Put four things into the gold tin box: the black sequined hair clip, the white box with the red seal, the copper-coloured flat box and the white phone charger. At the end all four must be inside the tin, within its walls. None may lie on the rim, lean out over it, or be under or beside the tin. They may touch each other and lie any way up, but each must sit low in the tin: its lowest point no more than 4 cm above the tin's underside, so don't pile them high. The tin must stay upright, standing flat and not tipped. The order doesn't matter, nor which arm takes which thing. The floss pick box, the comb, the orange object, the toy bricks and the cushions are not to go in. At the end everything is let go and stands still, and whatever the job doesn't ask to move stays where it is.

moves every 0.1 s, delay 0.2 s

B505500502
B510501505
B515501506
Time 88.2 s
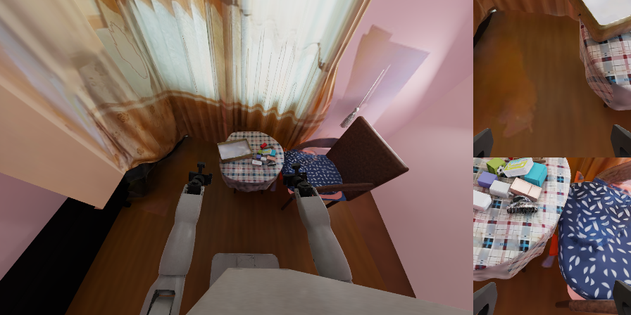C553 R586690353509563577599485501089e578655202 L443691355494565576598517494089e446655206 E500553

B518502507
B520502507
B520502507
B520503508
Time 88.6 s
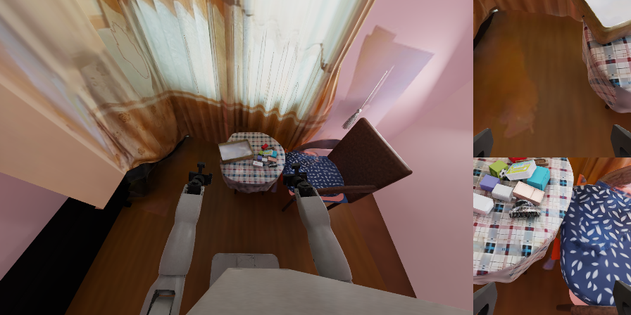C552 R588687358508563577599485502089e581652207 L444688359493565576598517495089e449652209 E500553

B520503508
B520503508
B520503507
B521503507
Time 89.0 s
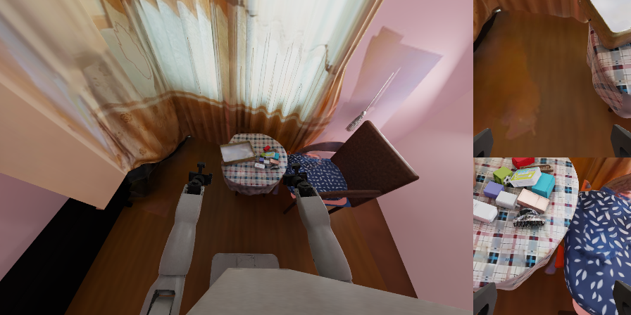C553 R591688360508563577599485502089e583652209 L448688362494565576598517494089e452652212 E500553

B521503508
B521503508
B520503508
B520503508
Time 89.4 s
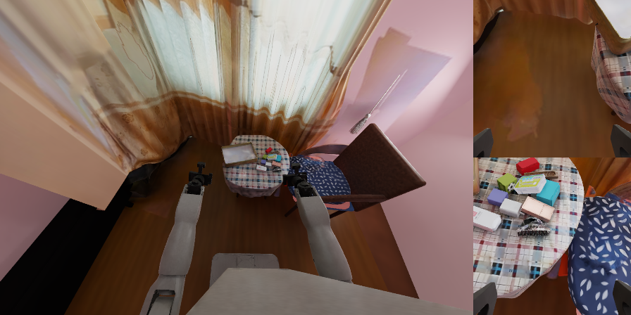C553 R588691359509563577599485501089e579656208 L444692362494565576598517493089e447656212 E500553

B520503507
B520503507
B520503507
B520503508
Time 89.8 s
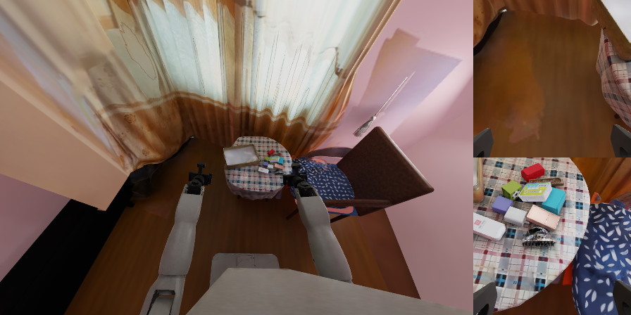C553 R589687359509563577599485501089e579652208 L445688362494565576598517493089e448652212 E500553

B520503508
B520503508
B521503507
B521503507
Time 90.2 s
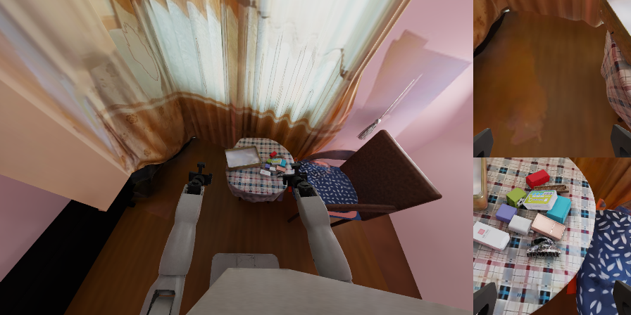C553 R586688356508563577599485502089e578652206 L442688359494565576598517494089e446652209 E500553

B521503508
B521503508
B520503508
B520503507
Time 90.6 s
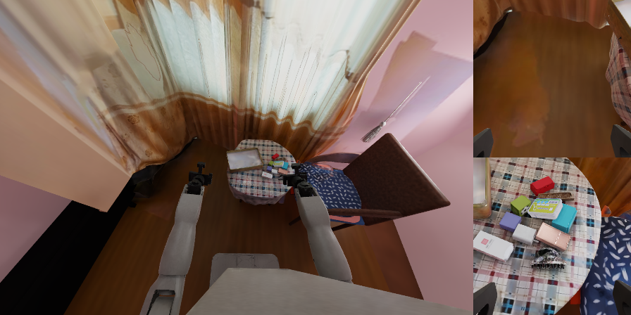C553 R587687359509563577599485501089e579652208 L443688361494565576598517494089e447652211 E500553

B520503507
B520503507
B520503508
B520503508
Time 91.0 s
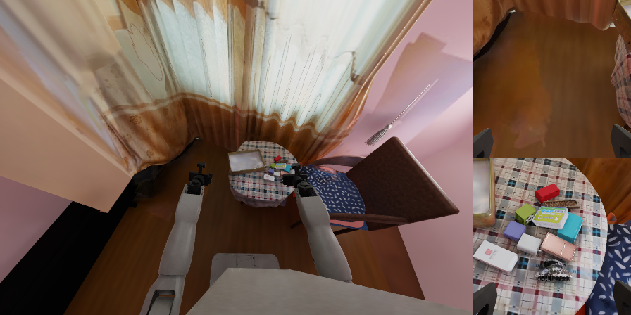C553 R587685363509563577599485501089e578650213 L443686366494565576598517494089e447650216 E500553

B520503507
B521503508
B521503508
B521503508
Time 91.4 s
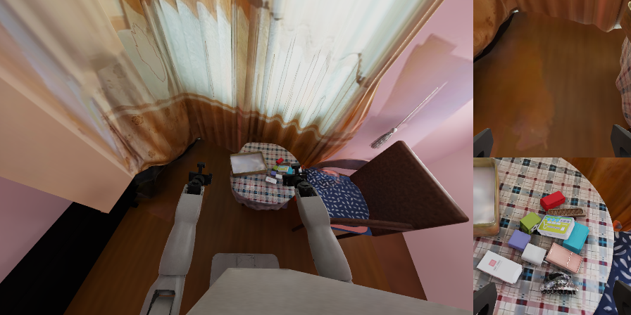C553 R593687356508563577599485502089e586652206 L450688357493565576598517495089e455652208 E500553

B521503507
B520503507
B520503507
B520503507
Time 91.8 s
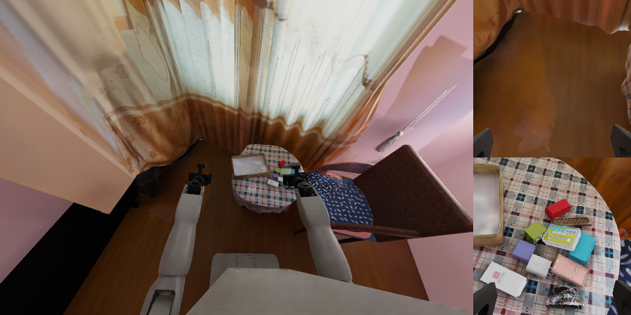C553 R586689360509563577599485501089e578654209 L443690363494565576598517493089e446654213 E500553

B520503508
B520503508
B521502508
B521502508
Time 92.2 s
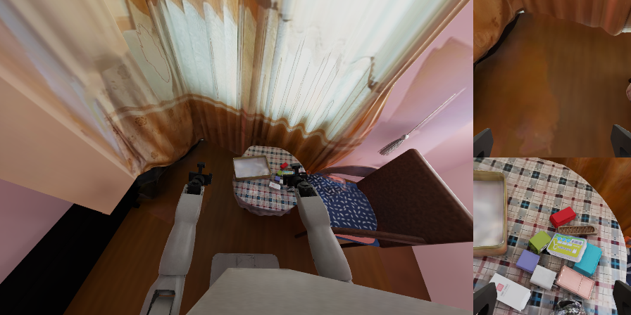C553 R584686355508563577599485502089e577650204 L441686357494565576598517494089e445650207 E500553

B521502507
B521503507
B520503508
B520503508
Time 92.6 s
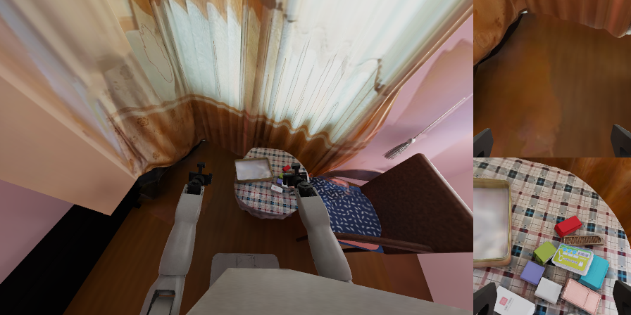C553 R588691357509563577599485501089e579655206 L444691359494565576598517493089e448655209 E500553

B520503508
B520503507
B521503507
B521503507
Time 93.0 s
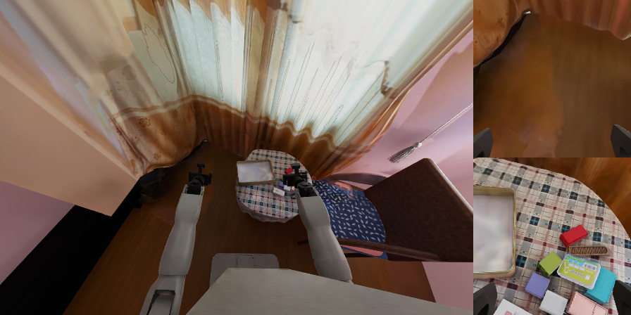C553 R587688357508563577599485502089e580652206 L444688359493565576598517494089e448652209 E500553

B521503508
B521503508
B520503508
B520503508
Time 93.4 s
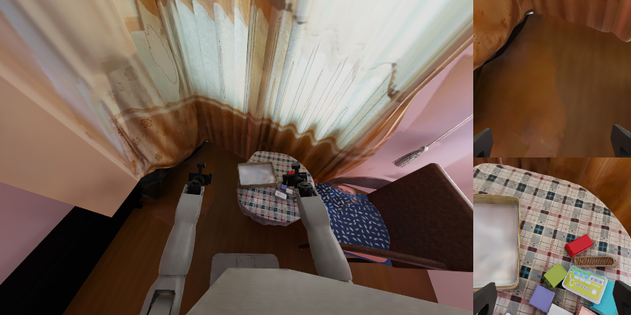C553 R589687361508563577599485502089e581652210 L445687363494565576598517494089e449652213 E500553

B520502507
B520502507
B521502507
B521503507
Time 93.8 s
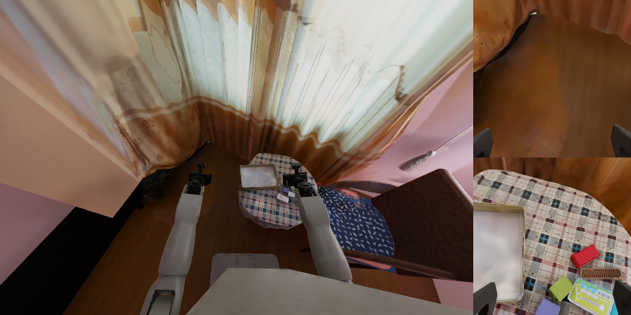C553 R589684359508563577599485502089e582649209 L445685361493565576598517494089e450649211 E500553

B521503508
B521503508
B520503508
B520503508
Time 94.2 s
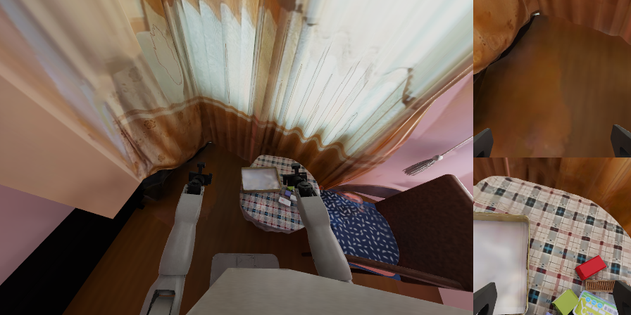C553 R587687358508563577599485502089e579652207 L443688360494565576598517494089e448652210 E500553

B520503508
B521502507
B521502507
B521502507
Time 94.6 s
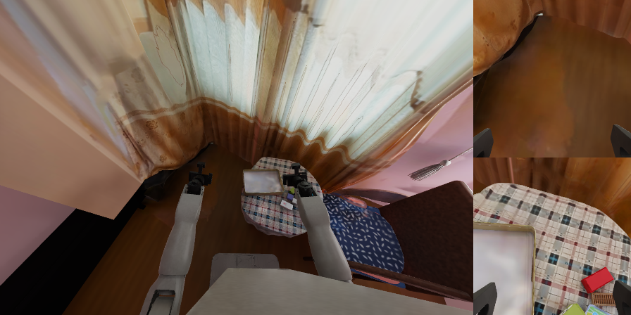C553 R587689361508563577599485503089e580653210 L443689362493565576598517495089e449653212 E500553

B521503508
B520503508
B520503508
B520503508
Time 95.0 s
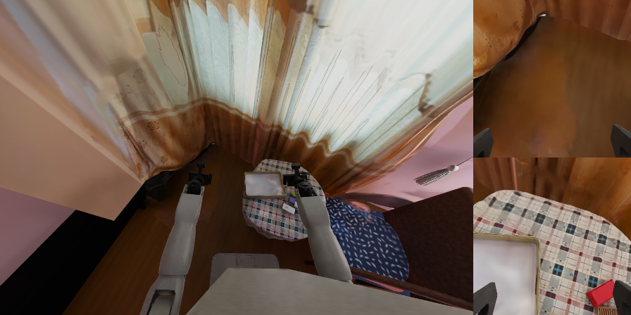C553 R585686360509563577599485501089e577651209 L442687363494565576598517494089e445651213 E500553

B521502507
B521502507
B521502507
B521503508
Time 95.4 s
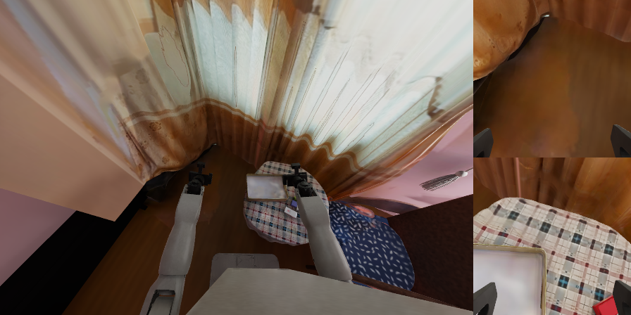C552 R588686363509563577599485501089e579651212 L444686365494565576598517493089e448651215 E500553

B515502505
B510502503
B506501502
hold
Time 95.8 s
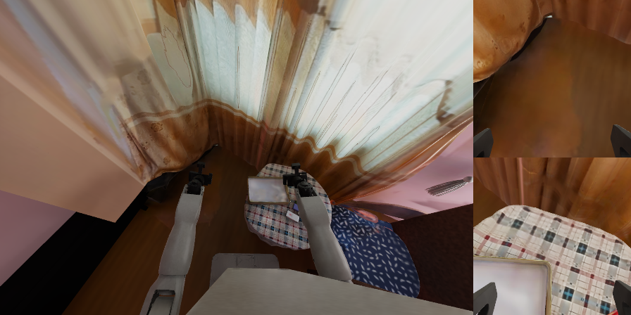C553 R586687358509563577599485501089e577652207 L442688361494565576598517493089e446652210 E500553

hold
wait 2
R507505487498504501500
R514510475495508502500
R516515467493509502500
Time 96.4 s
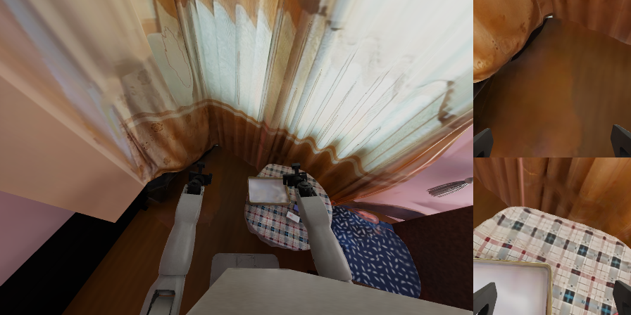C553 R586687357509563577599485501089e577652206 L442688360494565576598517493089e446652210 E500553

R512516467494509503500
R513514467494510504500
R512513468494509504500
R512514469494509503500
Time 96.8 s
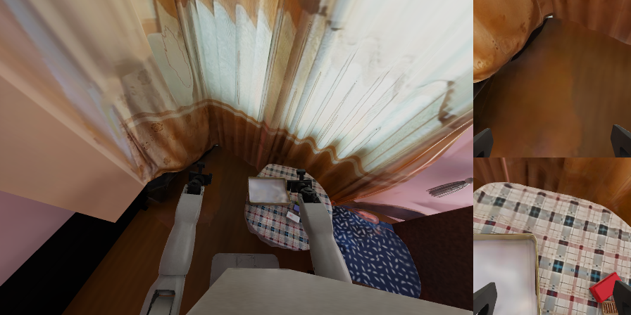C553 R593692345517569570599487489089e572652199 L443688360494565576598517493089e446652210 E500553

R514514468495510503500
R513514468495509504500
R512514468495509504500e493497483
R514514467494509504500e495497484
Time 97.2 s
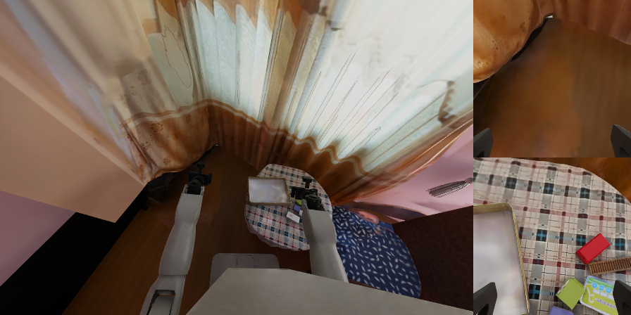C553 R600697333523575562597490477089e566651193 L443688360494565576598517493089e446652210 E500553

R515512469494509504500
R517512468495510504500
R511513469496509505500e494496485
R510514469495508505500e500496484
